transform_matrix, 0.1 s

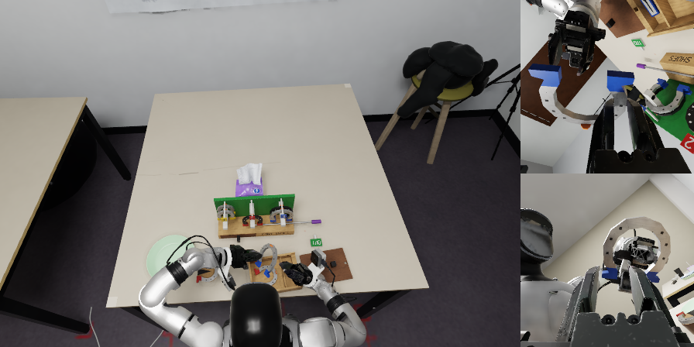R 201 -83 203, 12 72 68, 79 34 -51, 30. L 249 -4 202, 18 -87 -47, 63 47 -62, 12. Camera -88 2 1150, 57 -3 -82, -7 -100 -1
right matrix: 0.600 0.791 0.119 0.201 -0.598 0.345 0.724 -0.083 0.532 -0.505 0.680 0.203; gripper: 0.030
left matrix: -0.758 0.628 0.176 0.249 0.185 0.466 -0.866 -0.004 -0.626 -0.624 -0.469 0.202; gripper: 0.012

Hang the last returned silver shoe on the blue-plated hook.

right matrix: 0.607 0.788 0.102 0.196 -0.589 0.360 0.724 -0.083 0.533 -0.500 0.683 0.204
left matrix: -0.759 0.627 0.176 0.249 0.183 0.465 -0.866 -0.004 -0.625 -0.625 -0.468 0.202; gripper: 0.000
